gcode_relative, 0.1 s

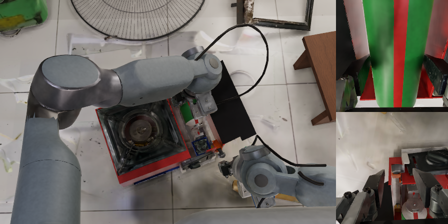R 273 -115 144, 26 9 -96, -33 94 0, 39. L 472 -5 104, 9 6 -99, -35 94 2, 64. Camera 105 62 1183, 30 -1 -96, -2 -100 0

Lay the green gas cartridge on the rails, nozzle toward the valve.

T1 G91 G1 X0.0 Y0.0 Z0.0 A0.0 B0.0 C0.0 S37.5
T2 G91 G1 X-0.6 Y0.0 Z-2.6 A-0.1 B0.1 C0.1 S22.5
